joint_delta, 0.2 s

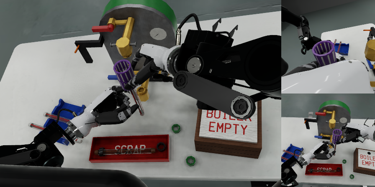R joints 111 -50 -19 122 -15 -14 -22, 341 -36 258, -13 91 -40, 98 5 -21, 37, tips -42 122 189, -44 177 205, -49 122 152, -69 128 142, -89 134 133. L joints -27 23 -20 -101 49 26 -11, 339 -35 167, 7 -97 22, 100 7 -1, 13, tips 37 103 197, 40 153 209, 44 111 154, 66 116 149, 87 119 142. Camera 6 -209 714, 53 25 -81, 13 -97 -22

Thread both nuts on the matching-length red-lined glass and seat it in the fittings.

R492504495501493491507485t500500500i500500500m500500500 L499500499501501498498487t500500500i500500500
